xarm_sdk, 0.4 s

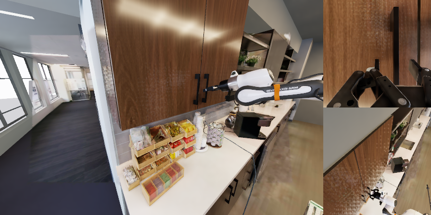R 663 68 753, 95 8 -30, -8 100 1, 56. Camera 156 757 856, 83 -48 -29, -50 -87 -2
arm.set_servo_cartesian([663.1, 67.8, 753.1, 177.7, 72.2, -177.6])
arm.set_gripper_position(546)

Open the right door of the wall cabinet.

arm.set_servo_cartesian([663.5, 69.3, 753.1, 180.3, 72.1, -175.1])
arm.set_gripper_position(159)
